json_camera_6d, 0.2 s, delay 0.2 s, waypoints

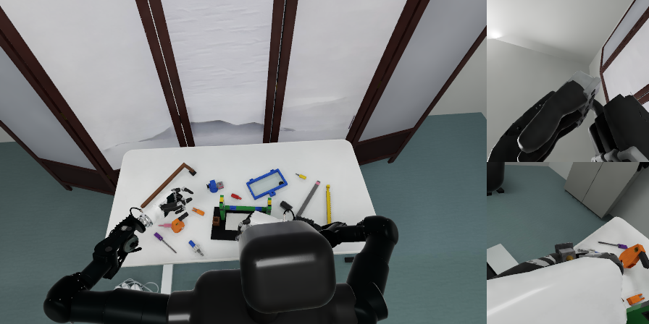R -10 276 1074, -76 65 7, -65 -76 8, 16, tips -18 142 184, -14 177 188, -25 143 149, -46 148 144, -68 151 138. L -187 121 1032, 89 -39 -24, -4 -59 81, 24, tips 44 119 189, 45 183 194, 49 130 148, 69 134 140, 89 138 129. Camera 1182, -1 -57 -82
{"right": {"position": [-0.010, 0.276, 1.074], "rotation": [-0.104, -0.012, -0.995, -0.646, -0.760, 0.077], "gripper": 0.016, "thumb": [-0.018, 0.142, 0.184], "index": [-0.014, 0.177, 0.188], "middle": [-0.025, 0.143, 0.149], "ring": [-0.046, 0.148, 0.144], "little": [-0.068, 0.151, 0.138]}, "left": {"position": [-0.187, 0.121, 1.032], "rotation": [0.457, 0.710, 0.536, -0.037, -0.586, 0.809], "gripper": 0.024, "thumb": [0.044, 0.119, 0.189], "index": [0.045, 0.183, 0.194], "middle": [0.049, 0.130, 0.148], "ring": [0.069, 0.134, 0.140], "little": [0.089, 0.138, 0.129]}}

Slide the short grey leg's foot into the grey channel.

{"right": {"position": [0.015, 0.282, 1.129], "rotation": [-0.146, 0.370, -0.917, -0.834, -0.545, -0.088], "gripper": 0.000, "thumb": [-0.018, 0.142, 0.184], "index": [-0.014, 0.177, 0.188], "middle": [-0.025, 0.143, 0.149], "ring": [-0.046, 0.148, 0.144], "little": [-0.068, 0.151, 0.138]}, "left": {"position": [-0.187, 0.121, 1.032], "rotation": [0.458, 0.710, 0.535, -0.035, -0.587, 0.809], "gripper": 0.030, "thumb": [0.044, 0.119, 0.189], "index": [0.045, 0.182, 0.194], "middle": [0.049, 0.130, 0.148], "ring": [0.069, 0.134, 0.140], "little": [0.089, 0.138, 0.129]}}
